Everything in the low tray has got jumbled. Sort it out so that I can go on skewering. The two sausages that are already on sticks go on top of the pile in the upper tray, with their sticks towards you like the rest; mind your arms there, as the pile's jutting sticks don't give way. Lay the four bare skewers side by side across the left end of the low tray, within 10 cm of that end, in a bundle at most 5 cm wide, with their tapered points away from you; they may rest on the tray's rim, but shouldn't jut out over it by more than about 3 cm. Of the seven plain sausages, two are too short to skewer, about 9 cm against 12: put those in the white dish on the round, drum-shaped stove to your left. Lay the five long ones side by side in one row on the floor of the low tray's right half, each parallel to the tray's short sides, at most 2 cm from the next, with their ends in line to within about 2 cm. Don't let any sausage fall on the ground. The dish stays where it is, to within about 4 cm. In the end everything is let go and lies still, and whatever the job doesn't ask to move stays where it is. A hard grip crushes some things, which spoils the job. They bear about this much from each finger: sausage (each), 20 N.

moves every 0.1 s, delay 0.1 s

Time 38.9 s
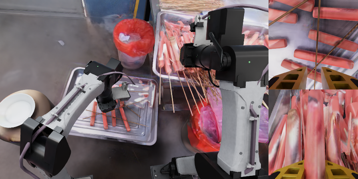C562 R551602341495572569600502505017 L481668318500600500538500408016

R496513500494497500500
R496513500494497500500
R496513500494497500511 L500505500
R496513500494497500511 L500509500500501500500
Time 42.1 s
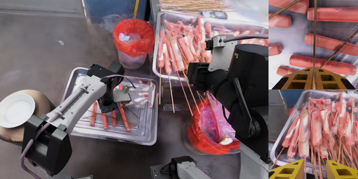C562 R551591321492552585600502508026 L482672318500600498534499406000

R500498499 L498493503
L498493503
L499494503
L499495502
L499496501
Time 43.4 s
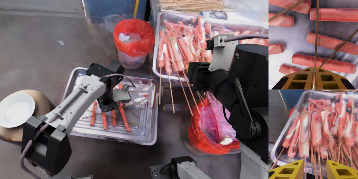C562 R551590320492552585600502508026 L481671318500600500535500406000

hold
hold
hold
L500501500499501500520
L500501501499501500520
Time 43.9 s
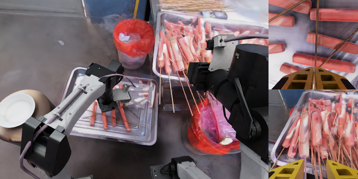C562 R551590320492552585600502508026 L481670318500600500535500406004

L500500502500502500513
hold
hold
hold
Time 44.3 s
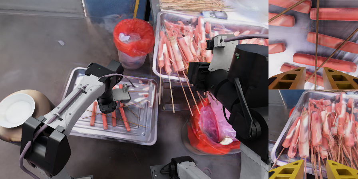C562 R551590320492552585600502508026 L481670318500600500534500406020

hold
hold
hold
hold
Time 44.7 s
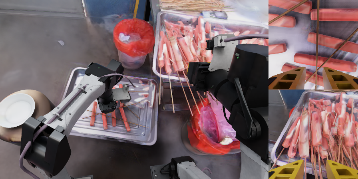C562 R551590320492552585600502508026 L481670319501600501533500406020

hold
hold
hold
L500502500
L500502500
L500502500
L500502500
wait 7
L505499502
L510497503
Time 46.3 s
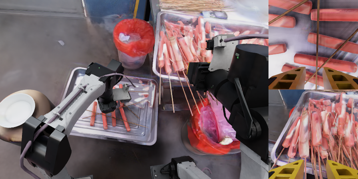C562 R551590320492552585600502508026 L481670319500600500533500406020

L518495505
L524493505
L527494504
L524495502
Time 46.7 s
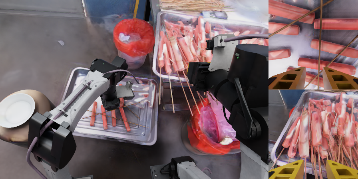C562 R551590320492552585600502508026 L486668321500600500532500405020

L515498500
L509499499
L506500498
L505500498
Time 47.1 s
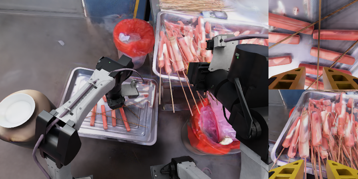C562 R551590320492552585600502508026 L489667322500600500533500406020

L505500497
L505500497
L504500498
L503500499
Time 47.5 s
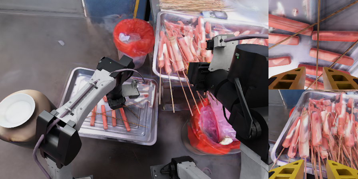C562 R551590320492552585600502508026 L490667322500600500533500406020

hold
hold
hold
hold
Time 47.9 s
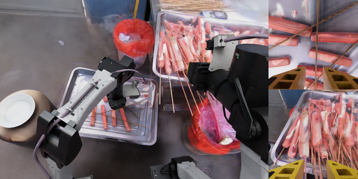C562 R551590320492552585600502508026 L490668322500600500533500406020

hold
L495500498
L490500496
L483499494
L477499490
L475495492
L477491494502501498500
L484492496502501498500
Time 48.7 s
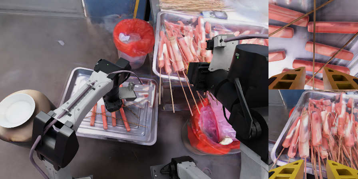C562 R551590320492552585600502508026 L486669319499600497534498406020

L490495496502502498500
L493497496
L494496497
L494495497
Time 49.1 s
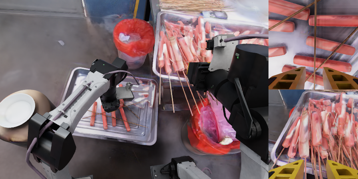C562 R551590320492552585600502508026 L484668319499600498533498406020

L494495498
L495495498
L498498499
hold
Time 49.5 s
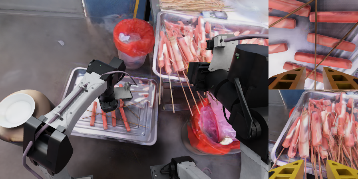C562 R551590320492552585600502508026 L483667319500600500532500405020

hold
hold
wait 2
L499505500
L498510500
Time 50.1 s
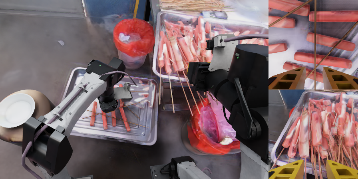C562 R551590320492552585600502508026 L483667318501600500532500405020

L496519500
L496524499
L496526498
L497525498
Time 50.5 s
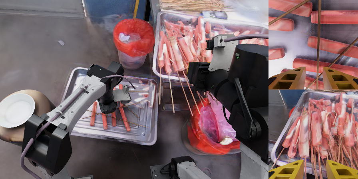C562 R551590320492552585600502508026 L482675319501600500532500405020

L499518498
L499513498
L500508499
L500506499
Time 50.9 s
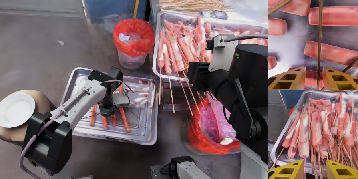C562 R551590320492552585600502508026 L481681319501600500532500405020

L500504499
L500503499
hold
hold
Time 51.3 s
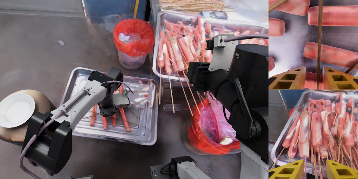C562 R551590320492552585600502508026 L481681318501600500532500405020

L501501500499500501480
L501501500499500501480
L501498500
L501495500
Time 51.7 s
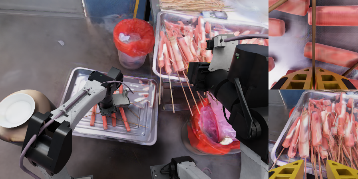C562 R551590320492552585600502508026 L481681318501600500532500405001

L501487502
L502479503
L504472506
L504471507503500499499
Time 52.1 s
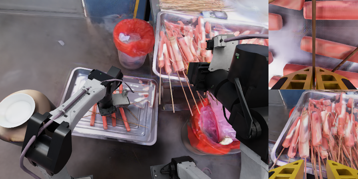C562 R551590320492552585600502508026 L480678317500600497532497405001

L504476507503500499499
L503480506503500499499
L503486505
L502489504
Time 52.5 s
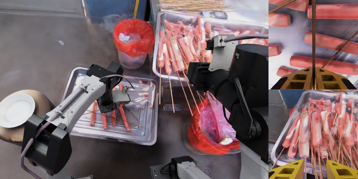C562 R551590320492552585600502508026 L481673318500600498532498405001

L502491504
L502491504
L502491504
L502491504
L502493504
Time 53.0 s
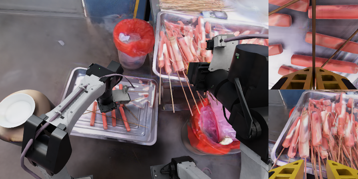C562 R551590320492552585600502508026 L481672318500600498532498405001

L501496502
L501498501
hold
hold
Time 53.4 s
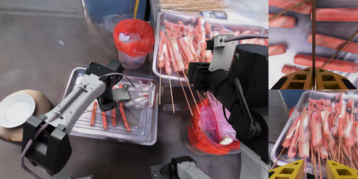C562 R551590320492552585600502508026 L481671319501600499533499405001

hold
L493500501500494500499
L486500502500489500499
L468500503500474500499
L453501504500462500499
L439504502499450500499
L433508502498443500499
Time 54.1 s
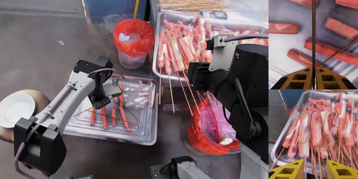C562 R551590320492552585600502508026 L471669321501600501556500417001

L434511503498442500499
L438512502498443500499
L453517500499453500499
L465522498499463500499
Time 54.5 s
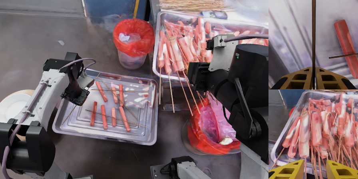C562 R551590320492552585600502508026 L449670324500600502593500462001

L481527495497477500499
L491530494497486500499
L497527493497493500499
L498524492496496500499
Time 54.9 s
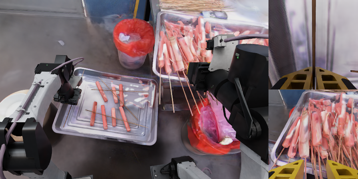C562 R551590320492552585600502508026 L442676325500600504599501485001

L498518492496497500499
L498515493496498500499
L498514493496498500499
L498514493496498500499
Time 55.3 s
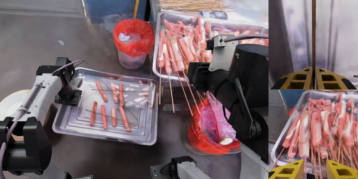C562 R551590320492552585600502508026 L442677325500600504599500486001

L498514493496498500499
L498514493496498500499
L498511495497498500499
L498508497
L499506498
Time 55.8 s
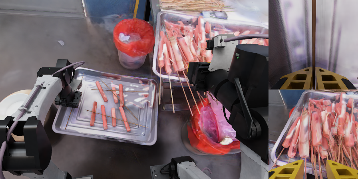C562 R551590320492552585600502508026 L442680324500600502599500488001

L500504499
L500502500
hold
hold
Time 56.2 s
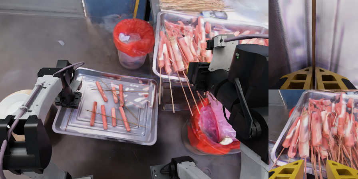C562 R551590320492552585600502508026 L442681323500600501599500488001

hold
L500500500500500500514
L500500500500500500514
L500497500500500500510
L500493500
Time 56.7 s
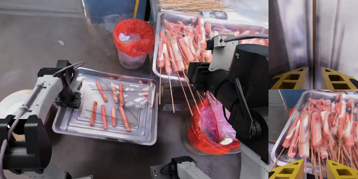C562 R551590320492552585600502508026 L442681323500600501599500488014

L500484500500501500500
L501475502
L509469504503509500500
L517467505505517500500
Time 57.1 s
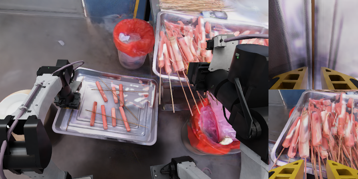C562 R551590320492552585600502508026 L442678322500600497599499488015

L532473497504531500505
L546475494505544499505
L555476490506554499500
L558477487506559498500
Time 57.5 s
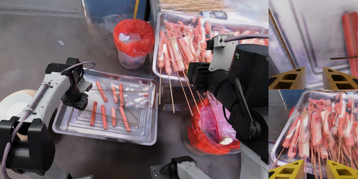C562 R551590320492552585600502508026 L452675320500600496592498460019

L559479484505562498500
L559482483504563498500
L559482483504563498500
L560481484504563497500
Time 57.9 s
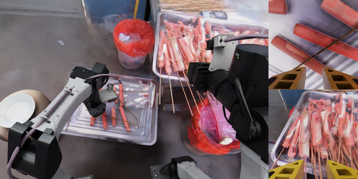C562 R551590320492552585600502508026 L469673315499600496558497418019

L556482487504559497500
L551486489503554498500
L538491492502542499500
L528492495502532499500
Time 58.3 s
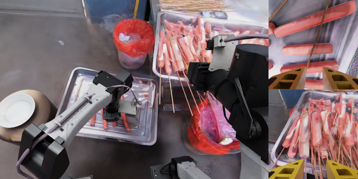C562 R551590320492552585600502508026 L489670309500600498496498400019

L515491498502520499500
L509490500502512499500
L506491501502508499500
L506491501502506499500
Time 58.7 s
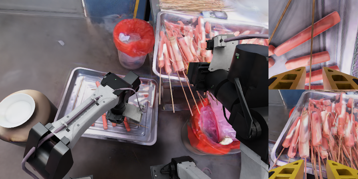C562 R551590320492552585600502508026 L493670307500600498477498403019

L506491501502505499500
L506491501502504499500
L505493501502503499500
L502496500
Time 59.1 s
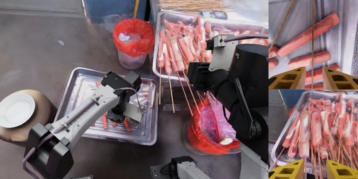C562 R551590320492552585600502508026 L494668308501600499474499403019

L501498500
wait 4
L500504500
L500508500
L499518498
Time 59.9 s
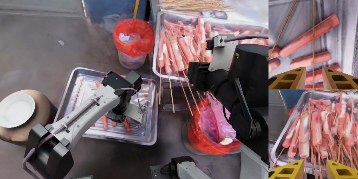C562 R551590320492552585600502508026 L494668308501600500473500404019

L498528497
L495533494
L495532494498500502500
L495526494
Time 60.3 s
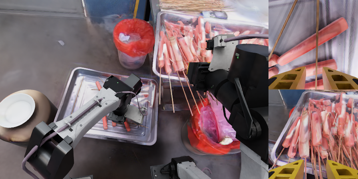C562 R551590320492552585600502508026 L495675309502600501473502404019

L495522493497500502500
L496517494497500502500
L496515495
L496513495
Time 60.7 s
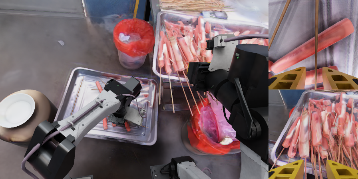C562 R551590320492552585600502508026 L495678308502600501473502404019

L496513494
L496512495
L496512495
L497509496
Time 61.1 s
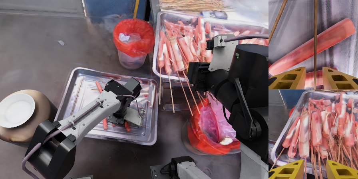C562 R551590320492552585600502508026 L494680308501600500472501404019

L498505497
L500502499500500500481
L500500500500499499481
L500497500
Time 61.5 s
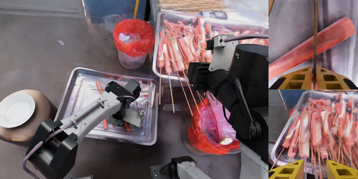C562 R551590320492552585600502508026 L494681307500600499472499404003

L500493500
L500485500
L501477501
L503470504
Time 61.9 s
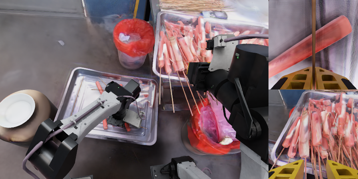C562 R551590320492552585600502508026 L493681306498600497472497404001

L506465507504500497500
L505469506504500497500
L505474506504500497500
L504480505503500497500
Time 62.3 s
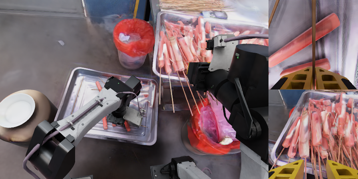C562 R551590320492552585600502508026 L493675306498600496473496404001

L504483505503500497500
L504486504503500497500
L503487504503499497500
L503487504503499497500
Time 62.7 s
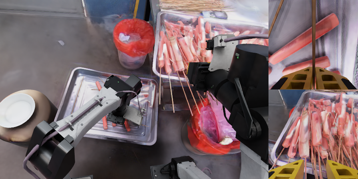C562 R551590320492552585600502508026 L493673306498600497472496404001

L503487504503499497500
L503489503503499497500
L502491502502500498500
L501493501
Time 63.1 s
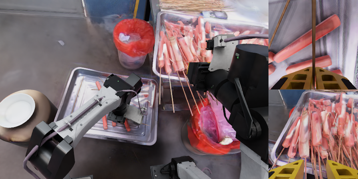C562 R551590320492552585600502508026 L494672307499600498472498404001

L501495501
L500497500
hold
hold
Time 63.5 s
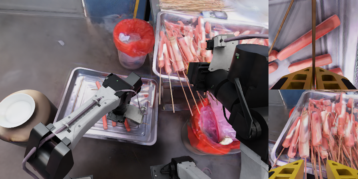C562 R551590320492552585600502508026 L494670308500600499472500404001

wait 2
L495500502500494500500
L489500505500489500500
L476501512500476500500
L464502519500464501500
L452504524499451501500
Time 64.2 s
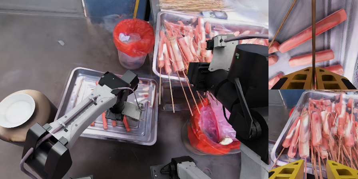C562 R551590320492552585600502508026 L490669310501600501485501401001

L446506526498444502500
L443506527498439502500
L444506527497438502500
L445507530497437502500
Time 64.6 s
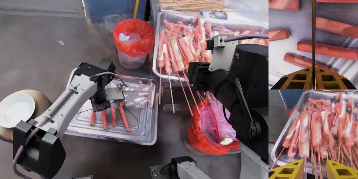C562 R551590320492552585600502508026 L473668319501600501541501409001

L445511531496437502500
L448516528495440502500
L452517526495443501500
L463522520496454501500
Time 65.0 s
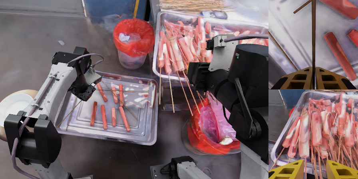C562 R551590320492552585600502508026 L454668330500600501587500450001

L472528515496463501500
L486533508496477501500
L493535505496486500500
L496533499495492500500
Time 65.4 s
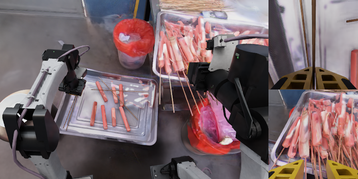C562 R551590320492552585600502508026 L446672335500600502598501483001

L497533494493495500500
L496529493493496501500
L497525493493497501500
L497523494493498501500
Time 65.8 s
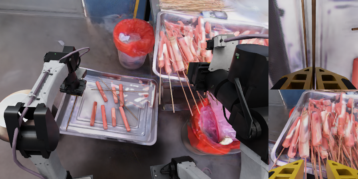C562 R551590320492552585600502508026 L446675336500600502599500486001

L497522494493498501500
L496522494494498501500
L496522494494498501500
L497518495495498501500
